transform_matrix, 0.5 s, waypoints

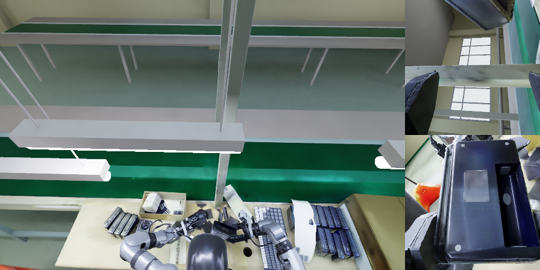R 203 -89 137, -9 95 -31, 78 -12 -62, 70. L 267 23 143, 44 -88 14, 15 -8 -99, 79. Camera -96 22 1073, 69 2 -72, 3 -100 0
right matrix: 0.622 0.778 -0.095 0.203 0.300 -0.124 0.946 -0.089 0.724 -0.616 -0.310 0.137; gripper: 0.070
left matrix: -0.883 0.148 0.445 0.267 -0.459 -0.081 -0.885 0.023 -0.095 -0.986 0.139 0.143; gripper: 0.079

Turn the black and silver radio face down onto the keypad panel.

right matrix: 0.120 0.992 0.043 0.136 0.547 -0.102 0.831 -0.127 0.828 -0.076 -0.555 0.080; gripper: 0.029
left matrix: -0.656 -0.393 0.644 0.283 -0.614 -0.218 -0.758 0.016 0.439 -0.893 -0.098 0.130; gripper: 0.080
